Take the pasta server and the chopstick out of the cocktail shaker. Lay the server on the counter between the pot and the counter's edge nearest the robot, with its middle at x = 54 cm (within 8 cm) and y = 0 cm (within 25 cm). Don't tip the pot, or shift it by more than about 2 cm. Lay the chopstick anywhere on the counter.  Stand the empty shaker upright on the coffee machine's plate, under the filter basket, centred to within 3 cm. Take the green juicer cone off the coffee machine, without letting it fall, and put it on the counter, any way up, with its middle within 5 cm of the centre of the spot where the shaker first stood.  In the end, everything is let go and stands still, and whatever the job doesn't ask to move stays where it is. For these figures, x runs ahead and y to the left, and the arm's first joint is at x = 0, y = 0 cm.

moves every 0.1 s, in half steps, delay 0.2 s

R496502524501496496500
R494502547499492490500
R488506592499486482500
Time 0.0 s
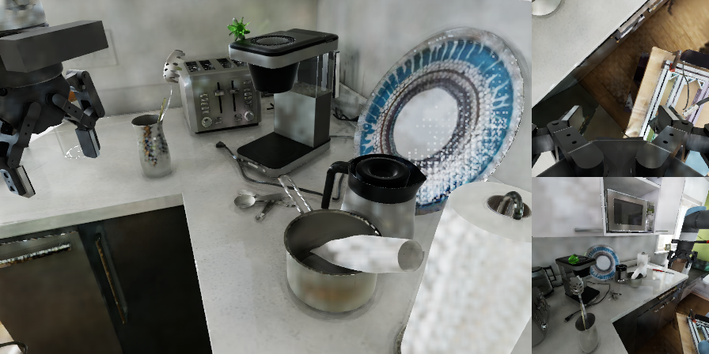C531 R441558342503600500460501409085

R481508629499480473500
R476512664499474465493
R471514690499470459493
R467514706498468455490
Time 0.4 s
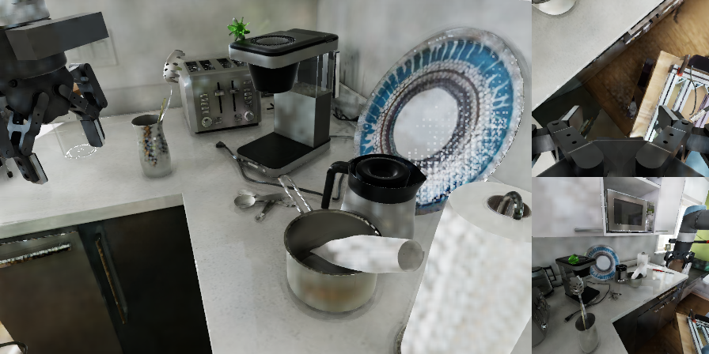C531 R441558351510600500464504407085

R465514717500466452490
R463514721500464452492
R463516723500464452494
R462516726500464452493
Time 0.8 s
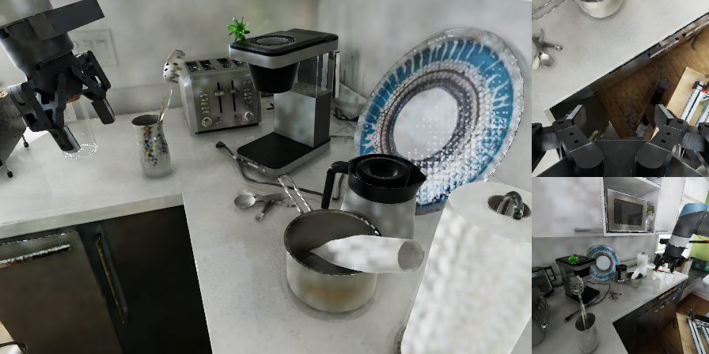C531 R438559375528596502478508403077

R462516726499464451494
R462516726497464451493
R461516724497464451493
R461518724498464453492
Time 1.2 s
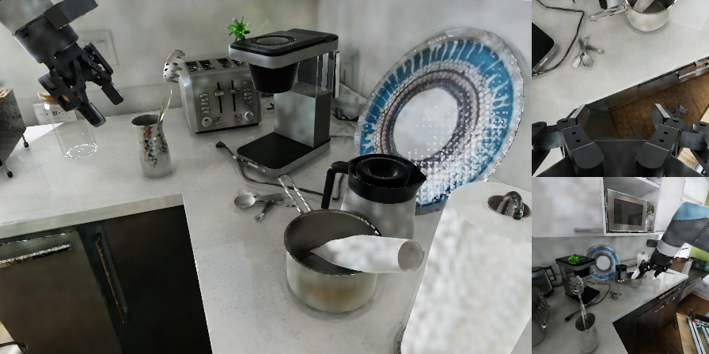C531 R434560401546588507495510401071

R461516724498466453494
R461516724498466455493
R462514726498468455494
R461514724499470459500
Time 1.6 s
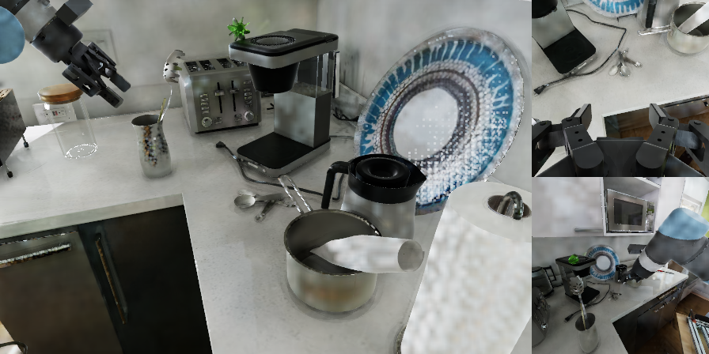C531 R431561428562578514512509401064

R461514722497470459500
R464514703499474465500
R469514683498478469500
R474512642498482478500
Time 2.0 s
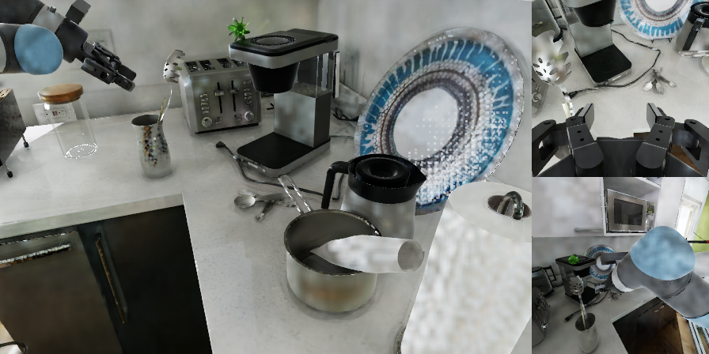C531 R427563455572566522526505403060

R479510607500488484500
R486508570499492490500
R491506542498496494500
R496506522
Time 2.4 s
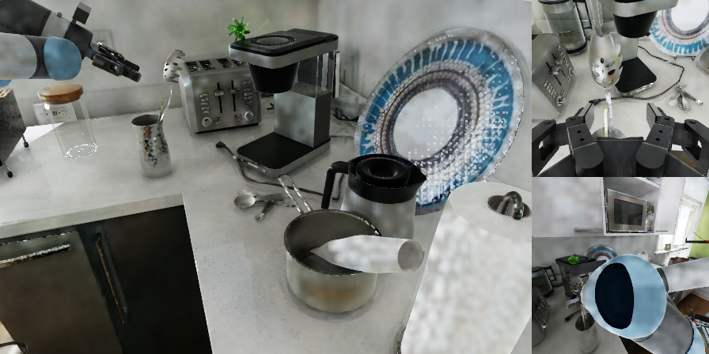C531 R424563472577558528533501406060

R497506511
R497504505
R499504502
R499504502
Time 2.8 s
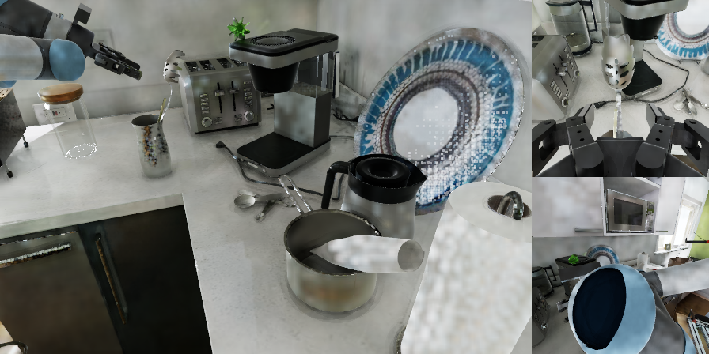C531 R423564477577556529535500406060

hold
hold
hold
hold
hold
